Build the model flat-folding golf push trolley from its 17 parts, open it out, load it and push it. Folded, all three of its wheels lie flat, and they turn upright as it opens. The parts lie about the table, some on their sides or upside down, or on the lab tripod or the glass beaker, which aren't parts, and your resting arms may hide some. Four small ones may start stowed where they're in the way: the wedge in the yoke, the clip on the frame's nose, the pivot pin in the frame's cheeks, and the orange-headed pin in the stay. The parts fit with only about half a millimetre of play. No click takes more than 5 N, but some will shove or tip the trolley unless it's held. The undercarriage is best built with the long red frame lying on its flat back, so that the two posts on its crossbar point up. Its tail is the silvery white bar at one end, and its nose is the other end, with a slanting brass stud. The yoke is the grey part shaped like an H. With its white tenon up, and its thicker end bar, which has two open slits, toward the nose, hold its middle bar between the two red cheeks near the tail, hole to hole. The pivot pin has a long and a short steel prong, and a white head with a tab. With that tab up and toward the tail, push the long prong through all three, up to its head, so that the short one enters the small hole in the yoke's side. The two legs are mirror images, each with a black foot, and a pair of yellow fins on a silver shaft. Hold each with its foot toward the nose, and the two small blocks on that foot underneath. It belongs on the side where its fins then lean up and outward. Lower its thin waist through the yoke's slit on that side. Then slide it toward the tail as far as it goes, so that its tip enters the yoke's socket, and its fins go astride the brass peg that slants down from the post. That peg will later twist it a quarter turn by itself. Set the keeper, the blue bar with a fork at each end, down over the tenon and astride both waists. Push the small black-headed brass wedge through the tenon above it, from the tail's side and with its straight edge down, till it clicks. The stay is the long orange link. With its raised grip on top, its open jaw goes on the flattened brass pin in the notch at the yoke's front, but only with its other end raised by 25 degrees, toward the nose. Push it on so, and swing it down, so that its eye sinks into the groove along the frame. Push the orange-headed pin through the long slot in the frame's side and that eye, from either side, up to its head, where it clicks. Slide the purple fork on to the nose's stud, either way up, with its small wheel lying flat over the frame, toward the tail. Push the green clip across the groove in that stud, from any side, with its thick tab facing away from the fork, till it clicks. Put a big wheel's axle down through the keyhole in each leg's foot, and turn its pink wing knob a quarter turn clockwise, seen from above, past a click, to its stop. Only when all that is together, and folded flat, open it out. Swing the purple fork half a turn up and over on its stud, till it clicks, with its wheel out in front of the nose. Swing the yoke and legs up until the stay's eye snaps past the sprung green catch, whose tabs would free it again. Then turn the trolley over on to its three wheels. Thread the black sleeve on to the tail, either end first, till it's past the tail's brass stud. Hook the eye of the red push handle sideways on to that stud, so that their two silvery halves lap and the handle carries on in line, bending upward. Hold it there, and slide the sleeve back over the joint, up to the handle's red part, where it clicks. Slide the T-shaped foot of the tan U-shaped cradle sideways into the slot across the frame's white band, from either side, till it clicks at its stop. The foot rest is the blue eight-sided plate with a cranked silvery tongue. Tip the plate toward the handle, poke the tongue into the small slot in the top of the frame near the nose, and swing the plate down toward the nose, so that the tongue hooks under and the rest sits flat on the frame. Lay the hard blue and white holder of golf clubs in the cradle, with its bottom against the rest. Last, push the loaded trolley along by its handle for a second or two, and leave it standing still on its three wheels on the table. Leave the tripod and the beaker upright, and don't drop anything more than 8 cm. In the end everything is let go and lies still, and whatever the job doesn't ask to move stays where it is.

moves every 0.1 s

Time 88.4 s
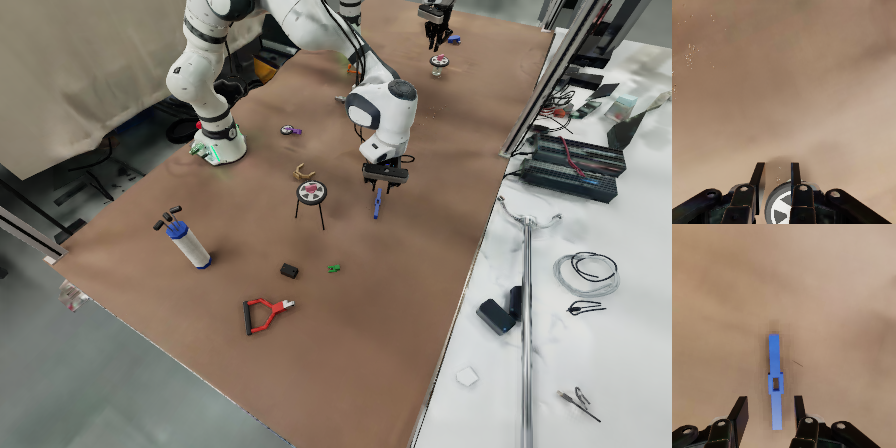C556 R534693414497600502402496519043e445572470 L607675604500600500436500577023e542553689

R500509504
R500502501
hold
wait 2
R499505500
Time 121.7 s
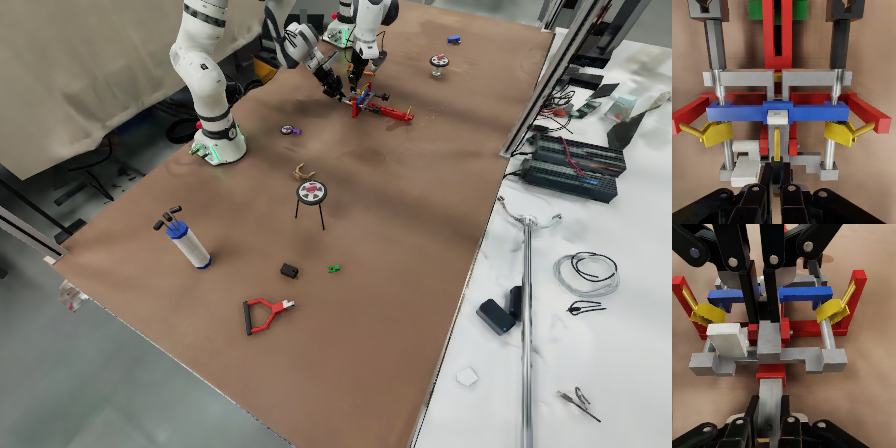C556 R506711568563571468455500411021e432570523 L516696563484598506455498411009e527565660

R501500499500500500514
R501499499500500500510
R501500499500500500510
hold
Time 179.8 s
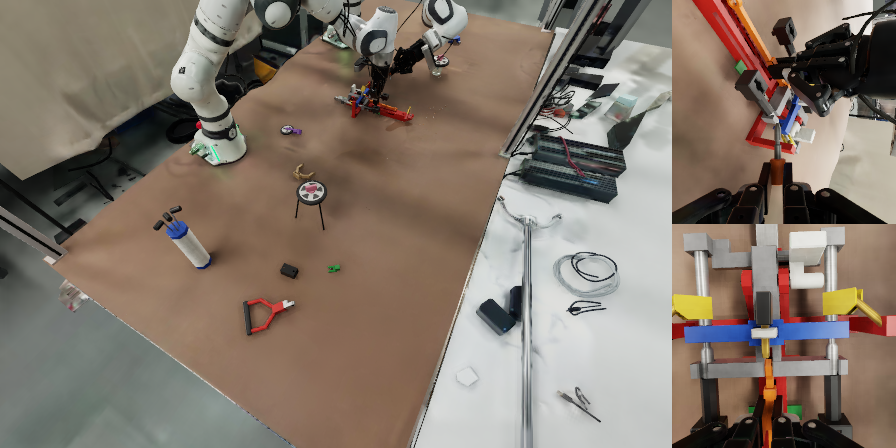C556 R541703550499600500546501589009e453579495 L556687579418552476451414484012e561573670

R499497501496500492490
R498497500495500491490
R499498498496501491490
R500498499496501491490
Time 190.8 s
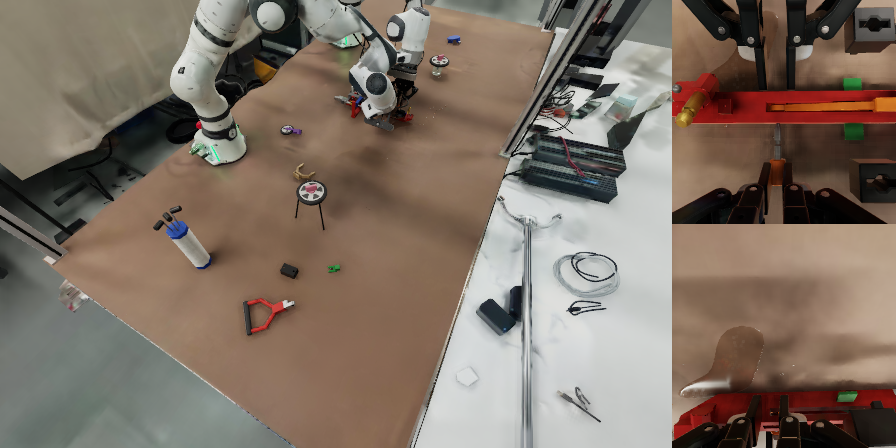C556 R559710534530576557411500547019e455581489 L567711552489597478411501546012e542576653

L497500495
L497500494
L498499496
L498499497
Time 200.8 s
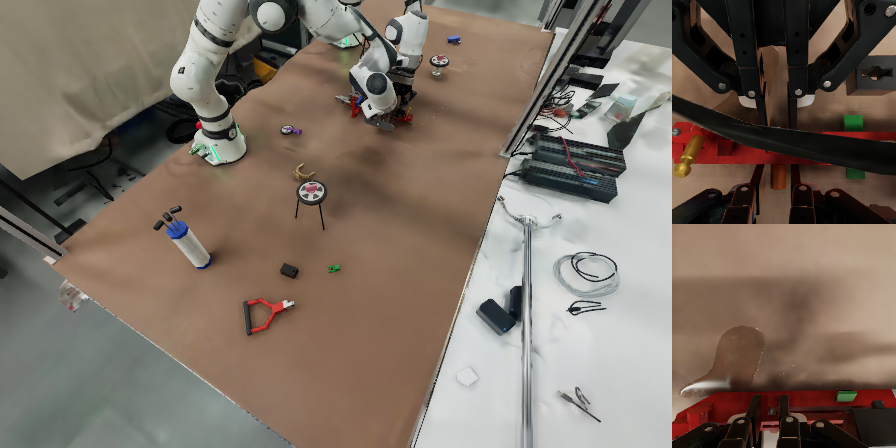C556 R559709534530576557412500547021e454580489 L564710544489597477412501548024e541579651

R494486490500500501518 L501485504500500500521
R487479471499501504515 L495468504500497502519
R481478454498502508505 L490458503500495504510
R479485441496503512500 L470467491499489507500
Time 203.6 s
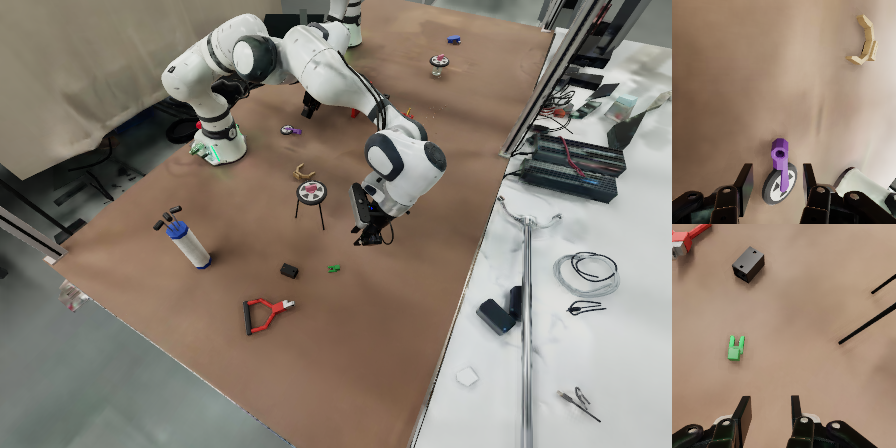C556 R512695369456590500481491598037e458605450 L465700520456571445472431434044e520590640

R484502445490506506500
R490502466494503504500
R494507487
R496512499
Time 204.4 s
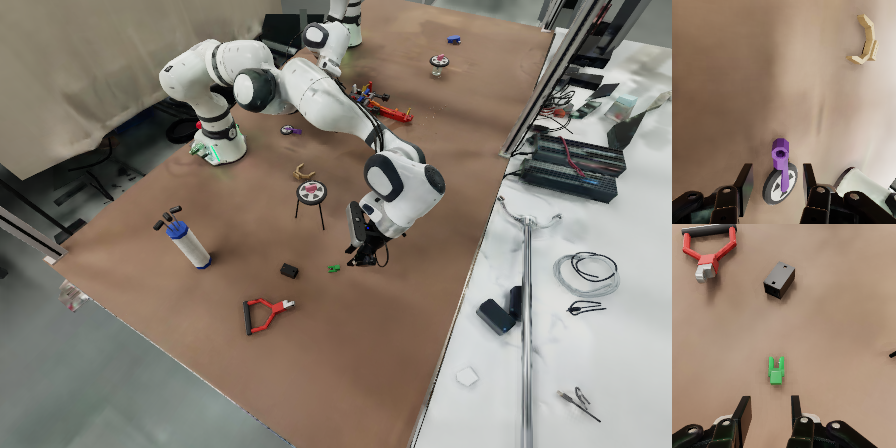C556 R507699354450587494487499599037e456620440 L465700520456571445472431434044e520590640

R497500498
R498499498
R498499498
hold
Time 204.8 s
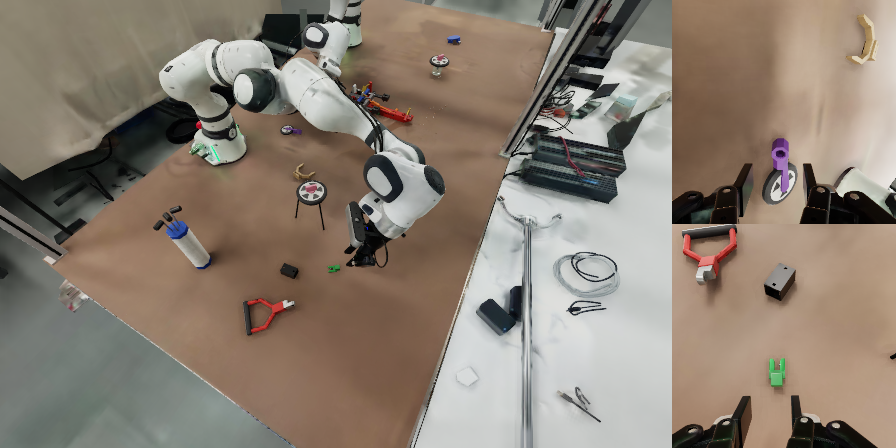C556 R506699354450586494487499599037e456620440 L465700520456571445472431434044e520590640

hold
hold
hold
L497503497500500500486
L494507495499499499486
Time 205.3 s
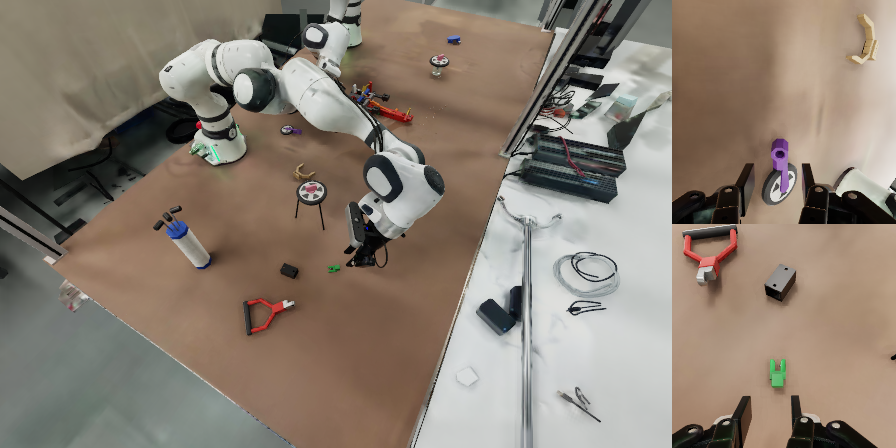C556 R506699354450586494487499599037e456620440 L464701520456571445472431434037e519591639

L488517488499499499488
L485523483498499498500
L487521482
L491515485
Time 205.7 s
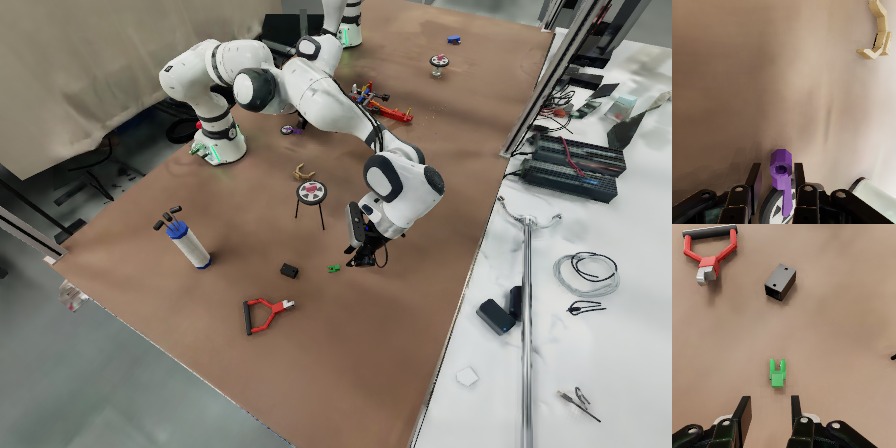C556 R506699354450586494487499599037e456620440 L459709514458571443471430435029e514600635

L496506492
L498503496
hold
hold
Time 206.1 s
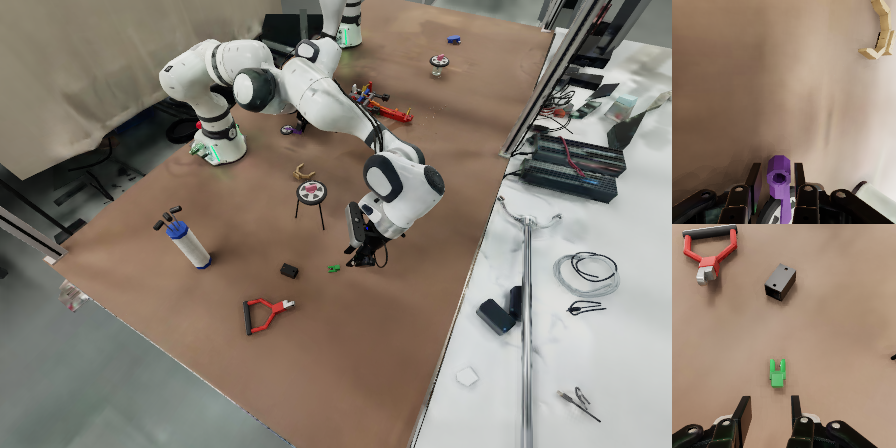C556 R506699354450586494487499599037e456620440 L458711512458571443471430435029e512603634

hold
hold
L500500500500500500471
L500500500500500500471
L500500500500500500472
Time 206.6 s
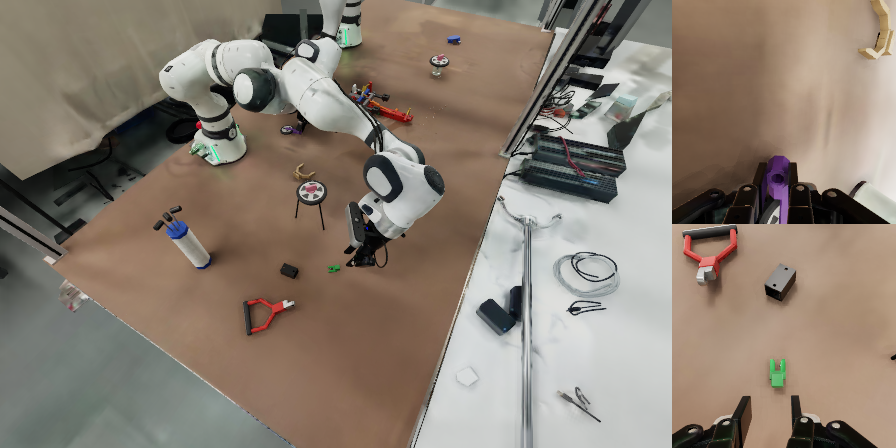C556 R506699354450586494487499599037e456620440 L458711512458571443471430435020e512603634

L500500500500500500480
L500500500500500500481
L500500500500500500481
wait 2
R497505500500500499500
R494509501
R487520501499500497500
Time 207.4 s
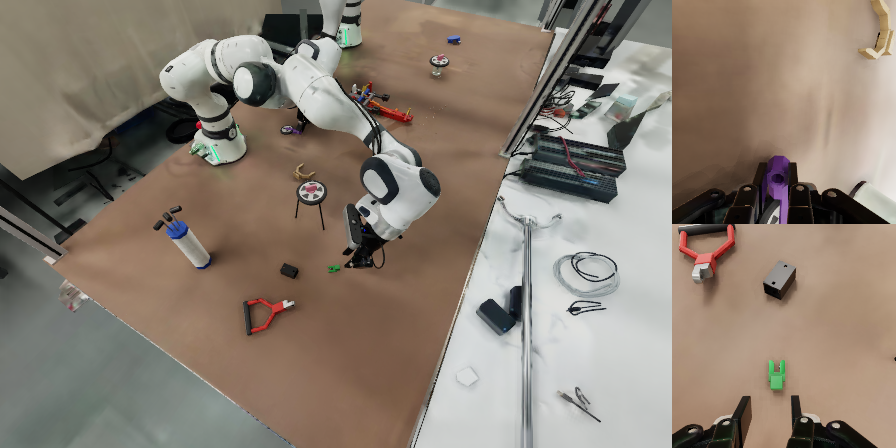C556 R505702354452587494487500599037e456616442 L458711512458571443471430435019e512603634

R483527501498500497500
R483526499
R488519499
R496508498
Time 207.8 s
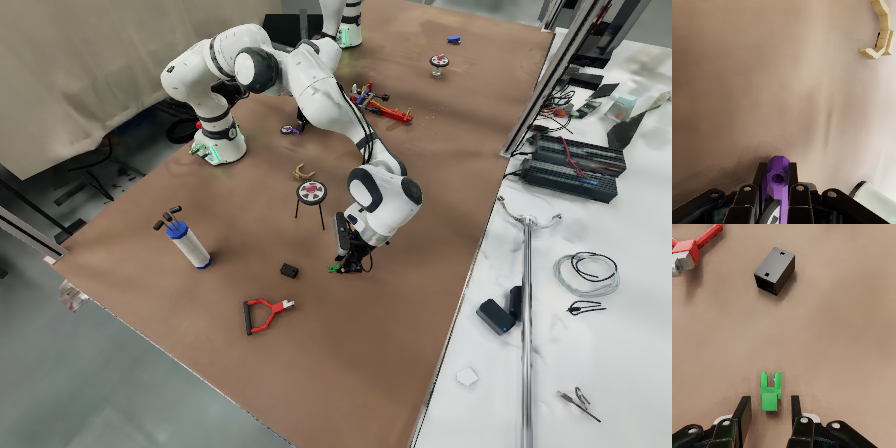C556 R499711354453588492487502599037e458610446 L458711512458571443471430435019e512603634

R497505498
R499502499
hold
hold
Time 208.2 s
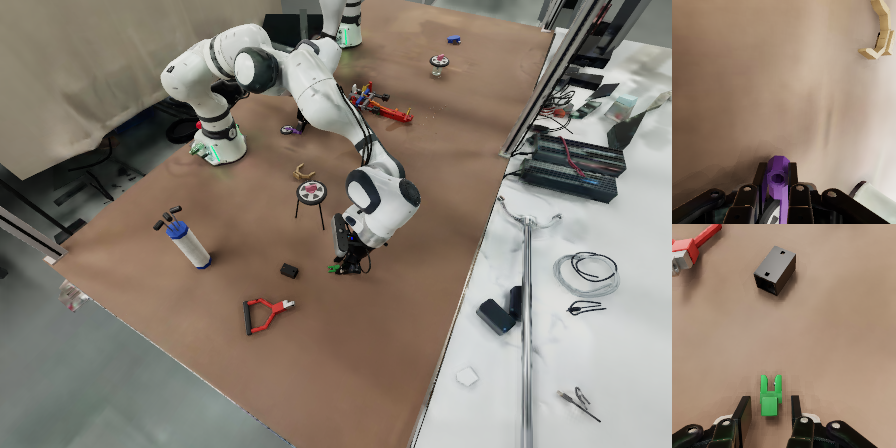C556 R498712354453588492487502599037e458610446 L458711512458571443471430435019e512603634

hold
hold
R501500499501500499462
R500500499500500499462
R500500499500501500466
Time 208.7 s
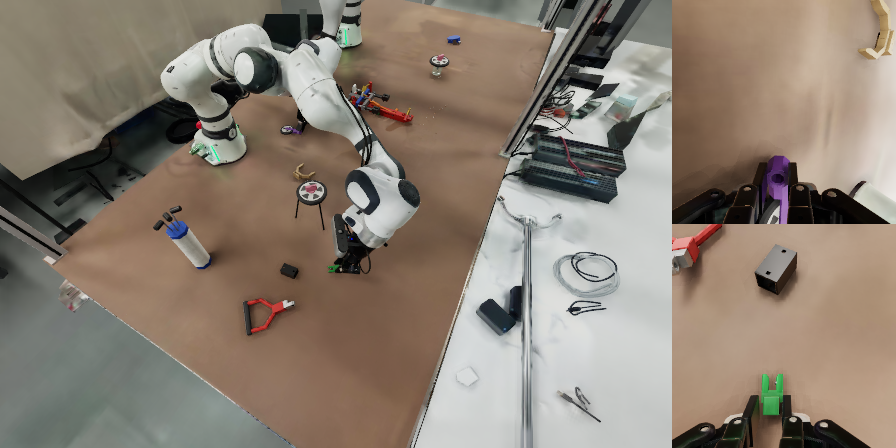C556 R498712353454588493487501599019e458610446 L458711512458571443471430435019e512603634

R500500501500500500476
R501500501500500500486
R500500500500500500487
R499500499500500500487
hold
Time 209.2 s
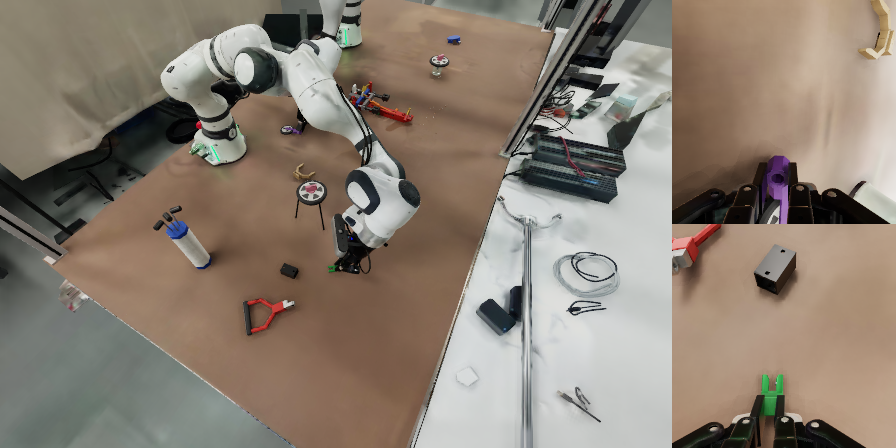C556 R498712354454588493487501599013e458610446 L458711512458571443471430435019e512602634

hold
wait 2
R500491500 L500492500
R500482500 L500484500
R504471514505489499490 L513470504501501501490
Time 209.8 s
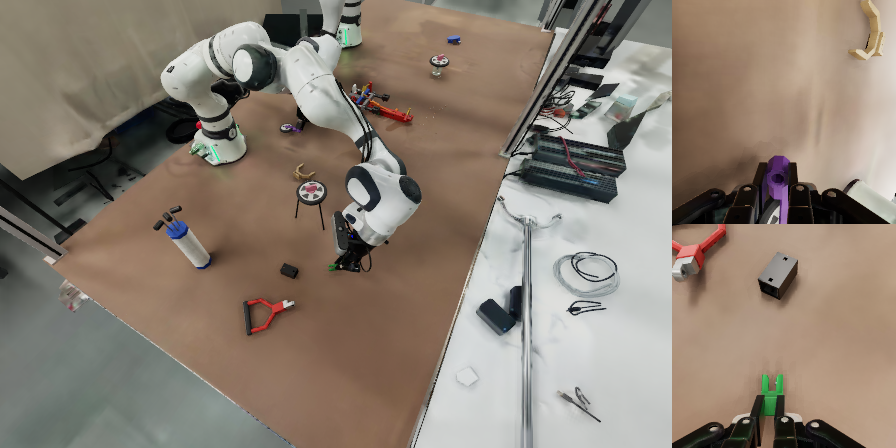C556 R499707354455589492483500599013e457606447 L458706512458570443471430435019e512599636

R509469528509478497490 L526465508
R515477544511469495490 L546470513501502501490
R516487550512463495490 L553479517501503501490
R516495551511461495490 L556486518501503501490
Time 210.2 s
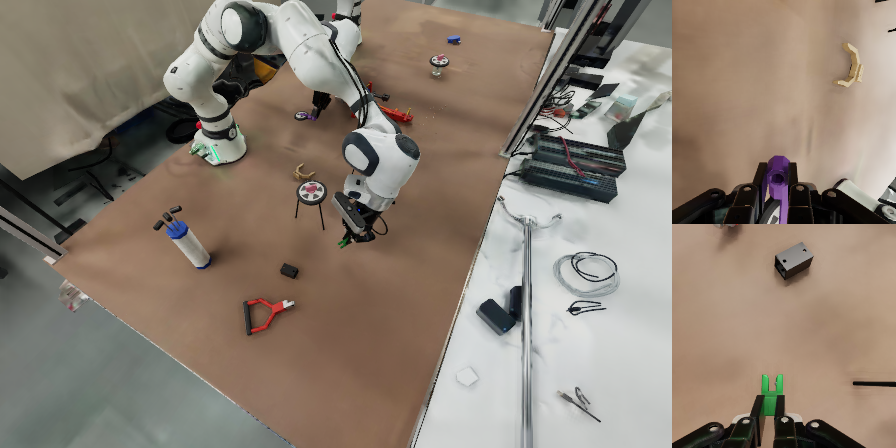C556 R506699369464593489445488582013e454589458 L475696515456571444470430435019e521587641

R516494549510460495490 L555483517501503501490
R516493549508460495490 L554483516
R517493549507460496490 L555486517501503501490
R517495550505460497490 L556489517500503501490
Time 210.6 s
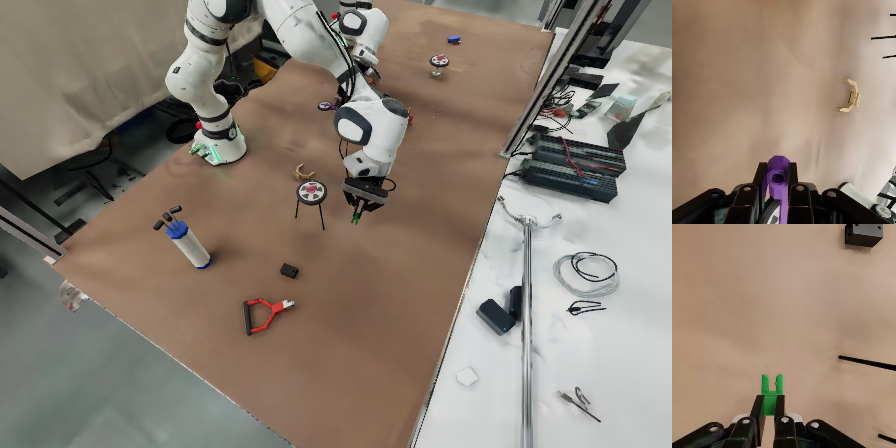C556 R515696394480597483404485525013e445572467 L502689522453570446469430435019e534578650

R518494550504460497490 L556491517500503502490
R517494549502459497490 L555493516501503501490
R517493549501459498490 L555494516501503501490
R518494549499459499490 L556495515
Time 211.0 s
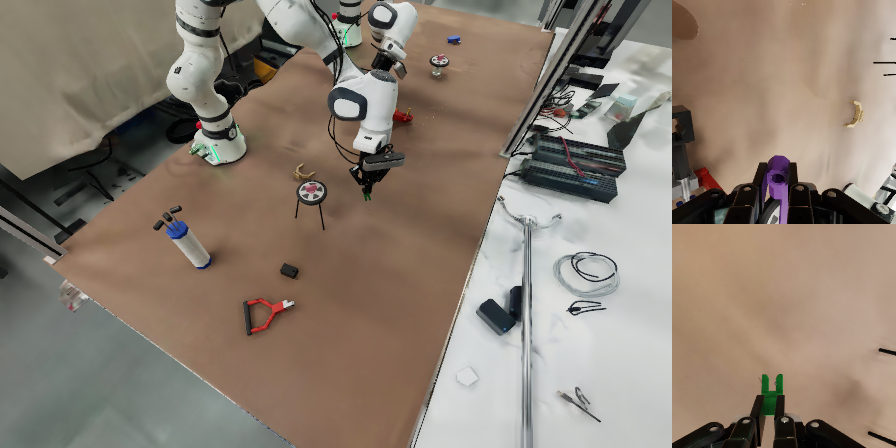C556 R524693415495598479408487462013e437564473 L527686528451570448468430436019e543574656

R519493549498459499490 L556497516500503501490
R518493549497460499490 L556501516501503501490
R517493548496460499490 L557502514501503501490
R518493548493460500490 L556505512500503501490
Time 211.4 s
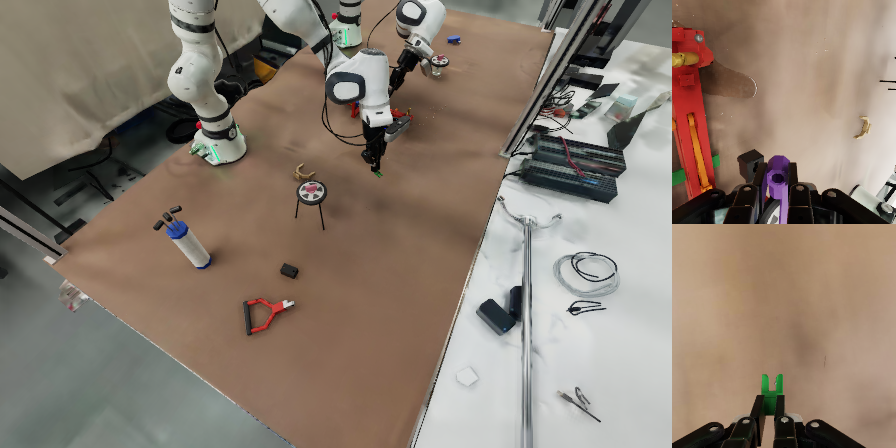C556 R533690437511596475448484416013e432560478 L552687535448570451467431436019e551575660

R519494548492460500490 L555505512500503501490
R519493549490460501490 L557506512500503501490
R519492547489461501490 L557507512
R519492547487462501490 L536518501500502501490
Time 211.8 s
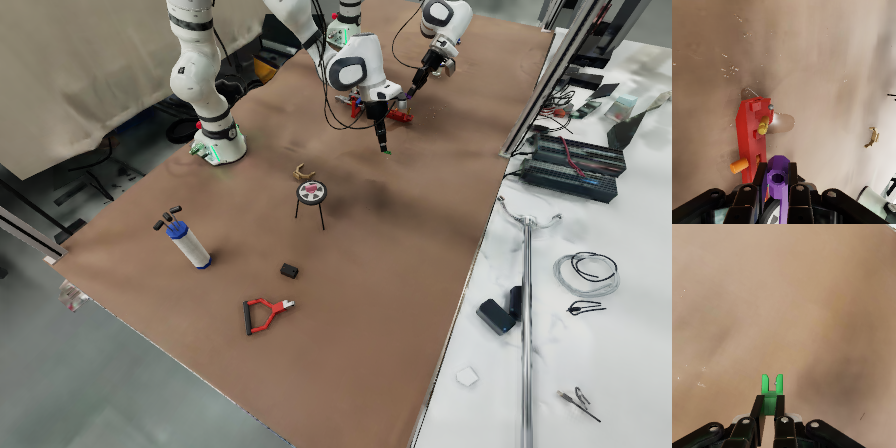C556 R541687459526592472506469405013e430558483 L576690540446570453466430437019e560582660

R520493548486462502490 L516528492
R520493548484463502490 L500522488
R522493548482463502490 L500508493
R522493547481464502490 L501496500
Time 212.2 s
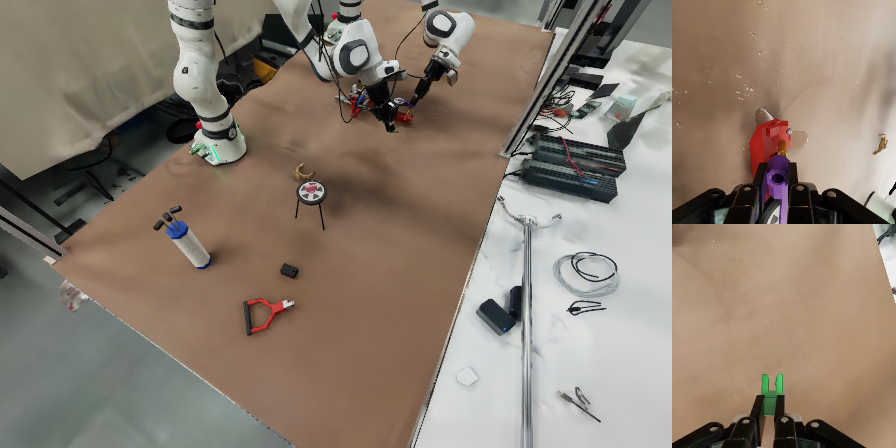C556 R549683481540586469557450435013e431559488 L578697537445569453465430437019e563589657

R522494547480465502490 L500498501
R522492546478466502490
R522493547477467503490
R523492547476468503490
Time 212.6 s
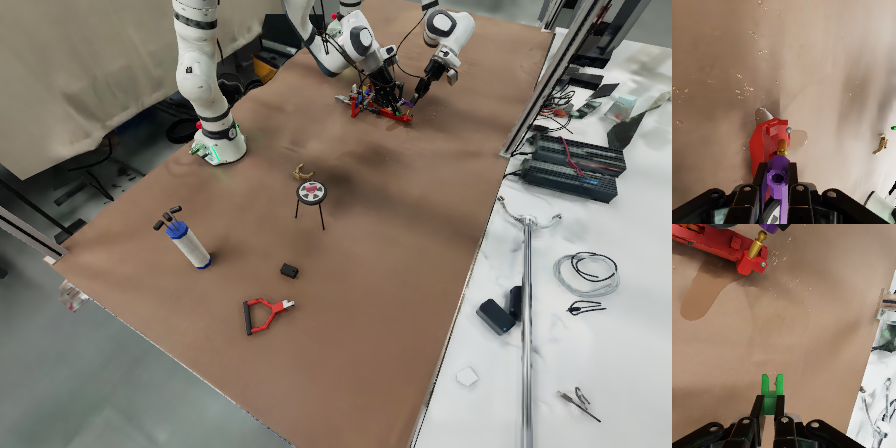C556 R557681500552579467579441484013e434561493 L577697537445569453465430437019e563589657

R523492548475468503490
R521493543476472502490
R519494539477476502490
R513496522486486501490
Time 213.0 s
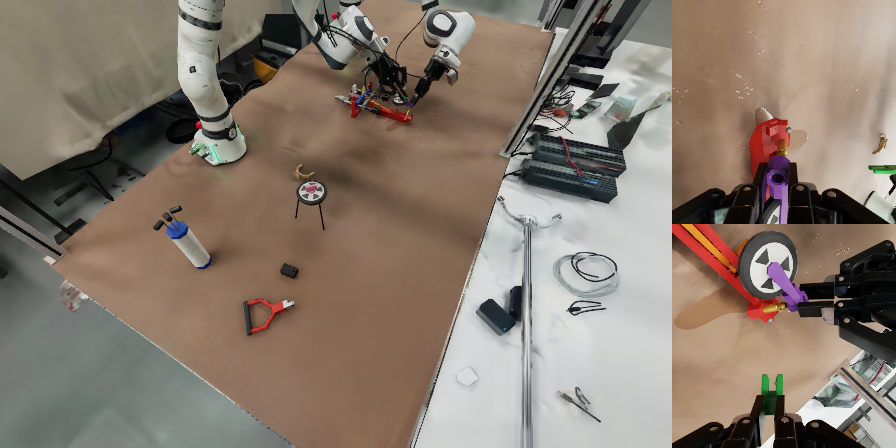C556 R565678521564569466576450542013e438565501 L578697537445569453465430437019e563589657

R507499508495496500490
R503499496
R502499498
hold
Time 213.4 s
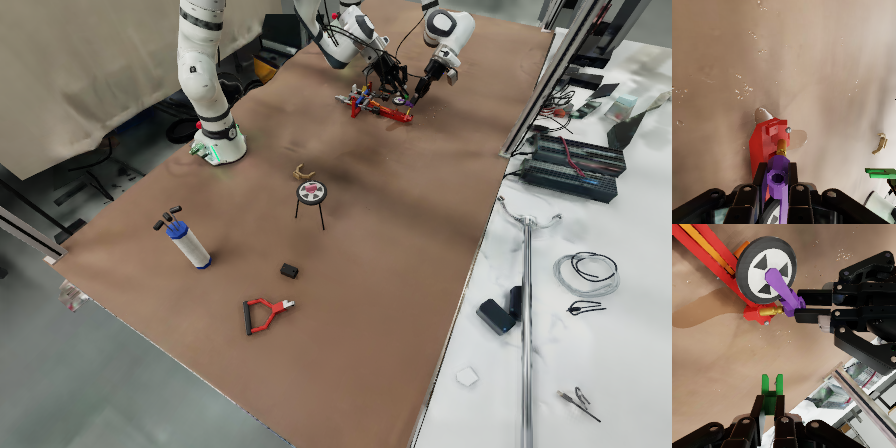C556 R566678521565568466575452545013e439566501 L577697537445569453465430437019e563589657

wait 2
L500499500502501500490
L500499499505503499490
L499500497504502499490
L499504495
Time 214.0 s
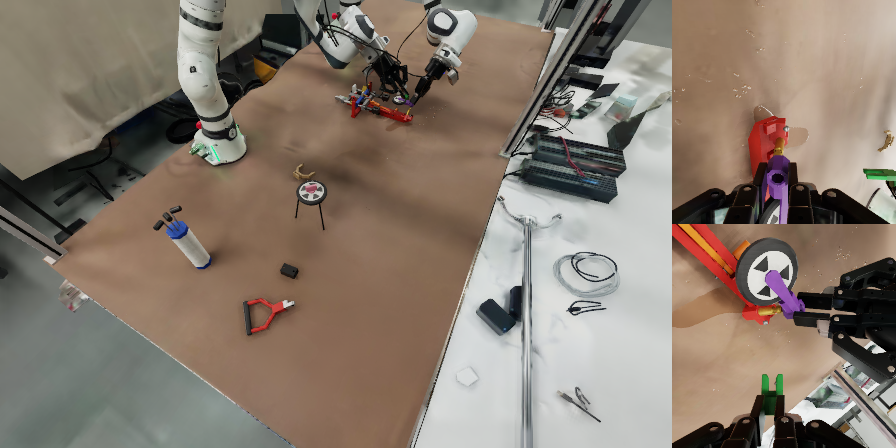C556 R566678521565568466575452545013e439566501 L577696537445572457463433435019e562590656

L498508496
L498507495
L497505492
L497506493
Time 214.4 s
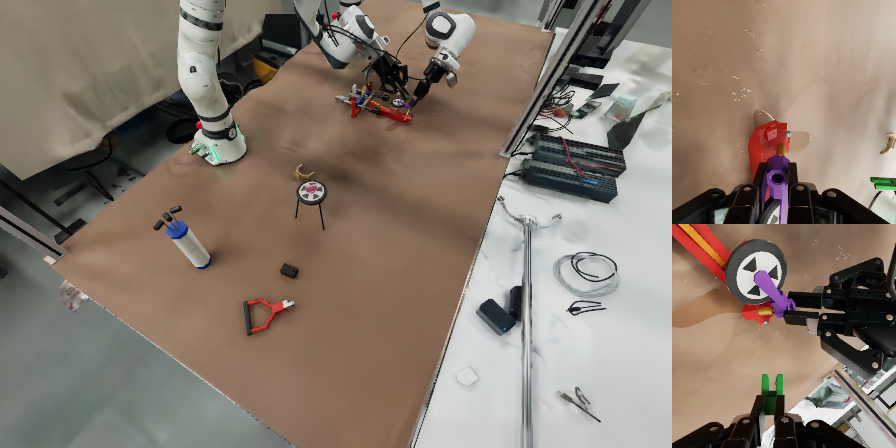C556 R566678521565568466575452545013e439566501 L576699535445572457463433435019e562592654

L497507494
L497507494
L497507494
L498507494
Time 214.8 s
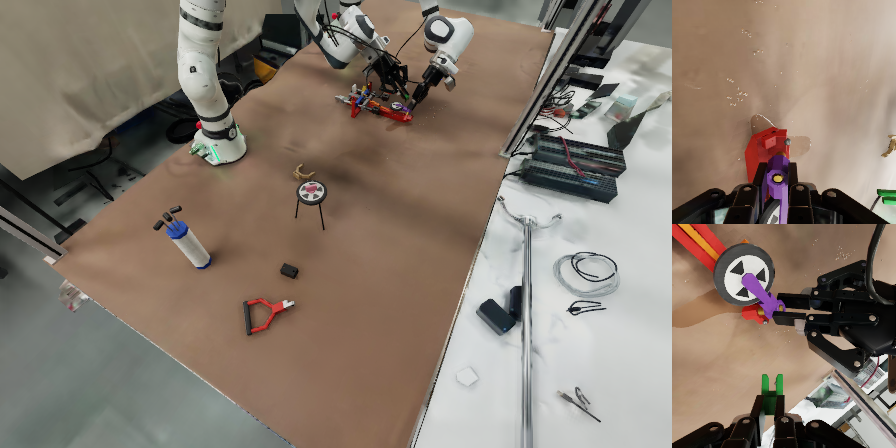C556 R566678521565568466575452545013e439566501 L575701533445572457463433435019e562594653

L499504496
L499504496
L498505495
L498505495
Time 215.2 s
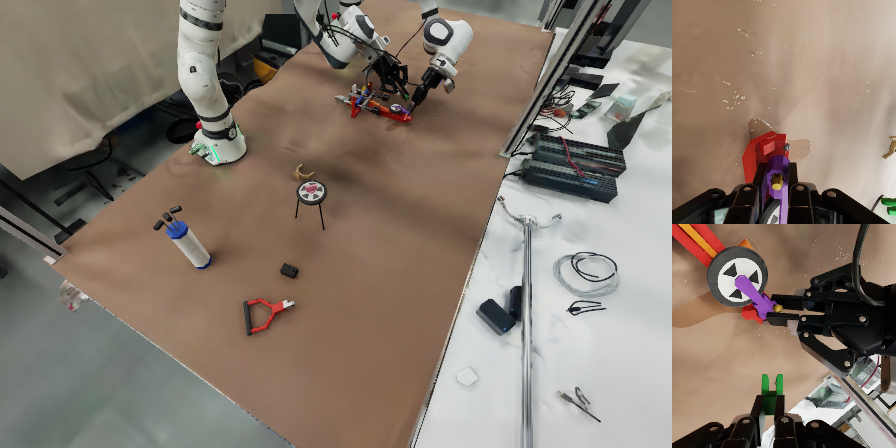C556 R566678521565568466575452545013e439566501 L574703531445571457463433435019e562596652

L500503497
hold
hold
hold
L500501500500500500514
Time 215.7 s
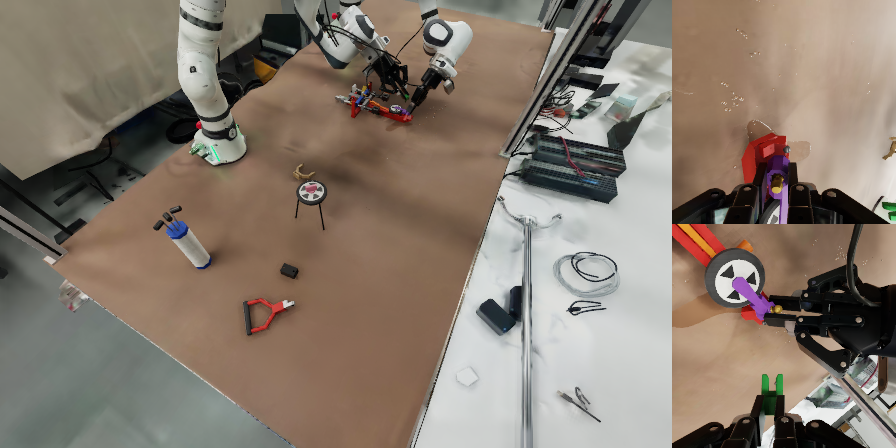C556 R566678521565568466575452545013e439566501 L574703531445572457463433435019e562596652

L500501500500500500511
L500501499500500500511
L500500499
hold
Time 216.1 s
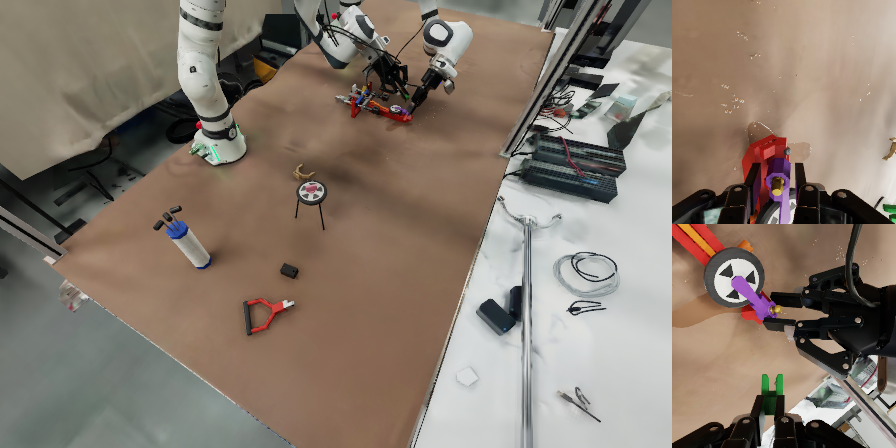C556 R566678521565568466575452545013e439566501 L574703531445572457463433435031e562596652

hold
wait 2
R500501502503504501490 L505494504
R501503504507508502490 L509488508
R502506509512518504490 L505481524505491504500
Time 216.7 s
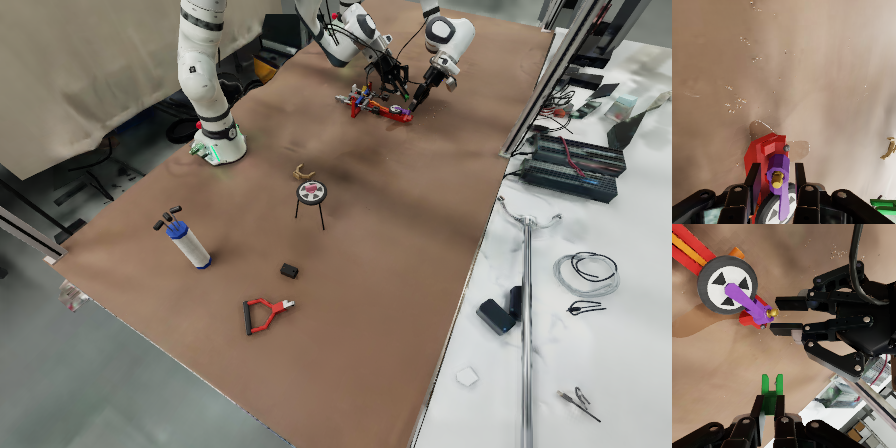C556 R567678522560571465579449533013e440567502 L577700533445572457466434433031e562593654

R503508512517526506490 L496480537510482508500
R504509517517532507490 L478487546513473511500
R505508517517534506490 L467495547516468513500
R505510516514535506490 L461502547516466515500
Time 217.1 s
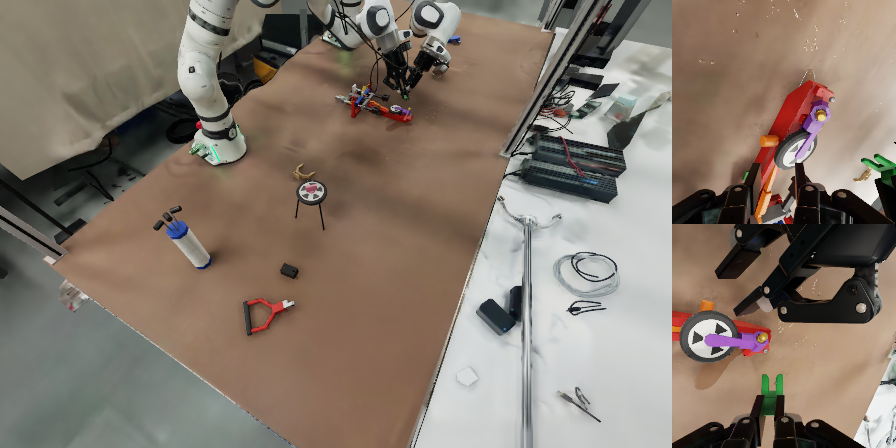C556 R568682528536585461586454479013e447575505 L568696551451572451510449415031e555574664

R505510516512535506490 L463500545515466516500
R505511514509537505490 L465499545513467516500
R504512515508538505490 L464500546513467517500
R503520506505526504490 L463501545513466518500
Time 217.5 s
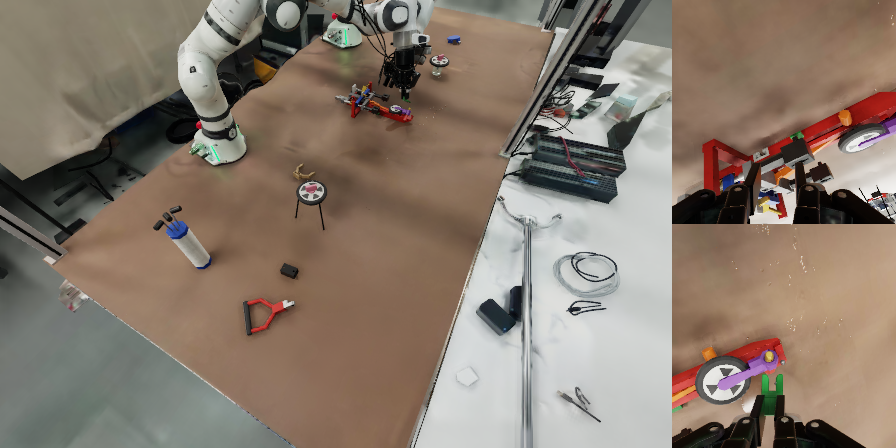C556 R569688532509592461564465432013e457591510 L552696570458571443563477425031e545561673

R503526499502513503490 L462501544512467518500
R500519497500505500490 L467507529509474514500
R500506501 L472513516506481510500
R500497502 L486512501502490505500
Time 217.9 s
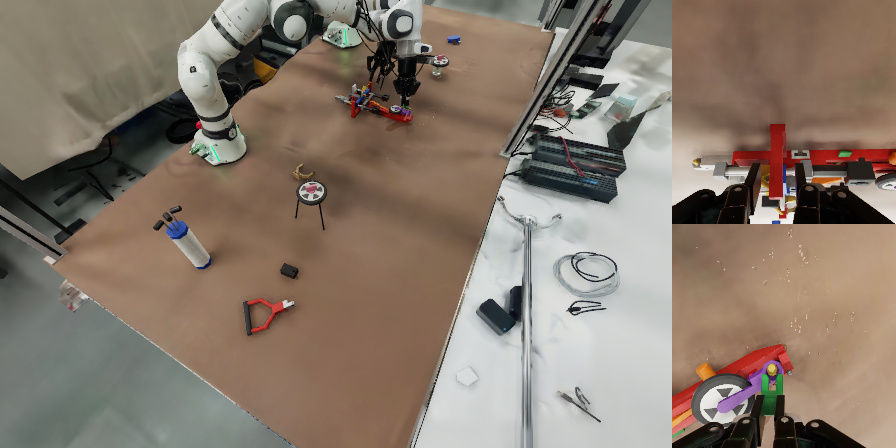C556 R569694532505592461558466426013e460599511 L539699581465571439587500450031e538556678

L496507498
L503501498
hold
L500502501
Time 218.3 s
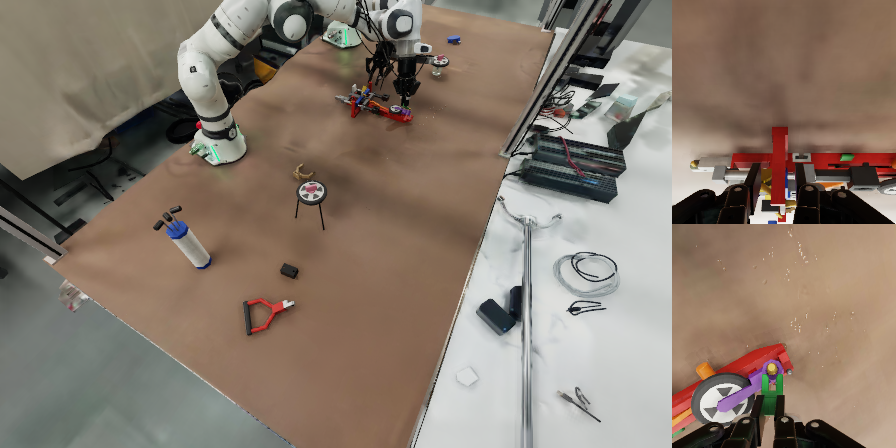C556 R569694532505592461558466426013e460598511 L539700580465571438587500451031e538557677

hold
hold
hold
hold
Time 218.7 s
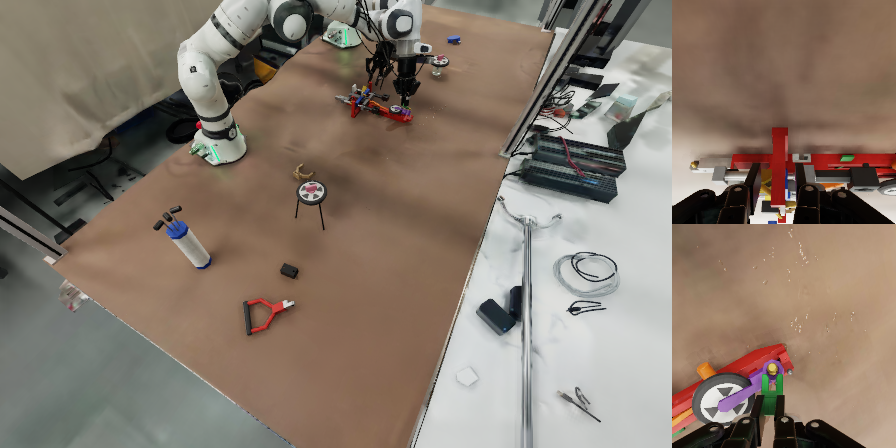C556 R569694532505592461559466426013e460598511 L539700580465571438587500451031e539557676

hold
hold
L498504497
L496507494
L493514488
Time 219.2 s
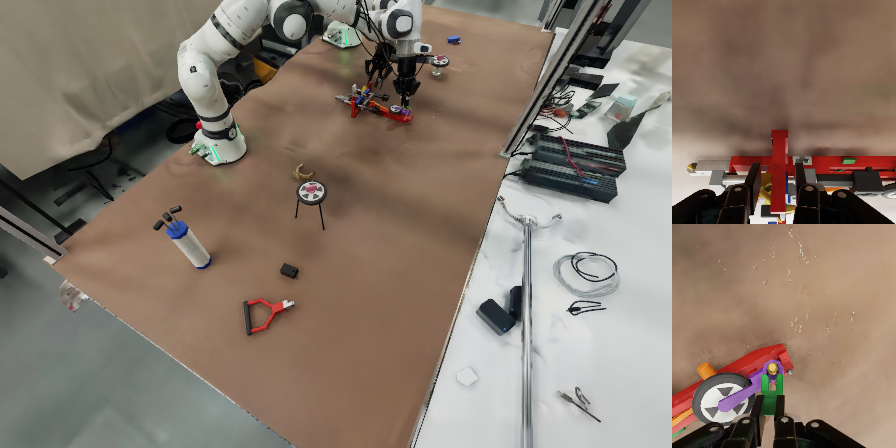C556 R569694532505592461559466427013e460598511 L538702579465570438587500451031e540559674

L491517485501501500500
L494512489
L498505495
hold
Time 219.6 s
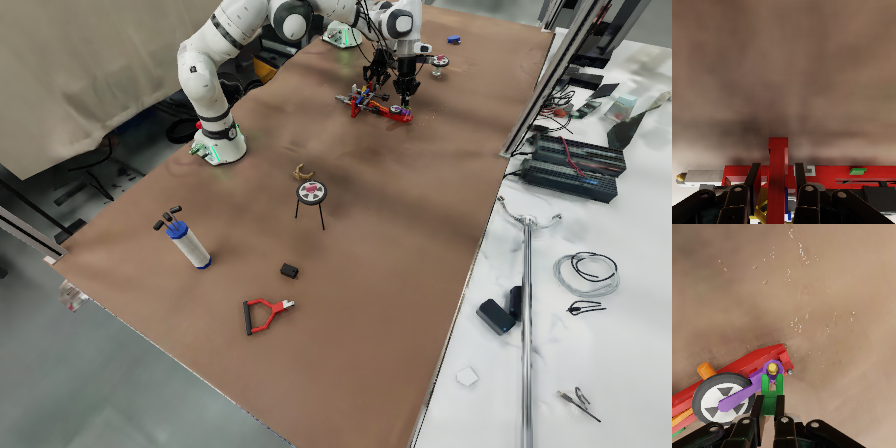C556 R569694532505592461559466427013e460598511 L536707575465571439587500451031e542563670

hold
hold
hold
L500499500500500500469
L500499500500500500469
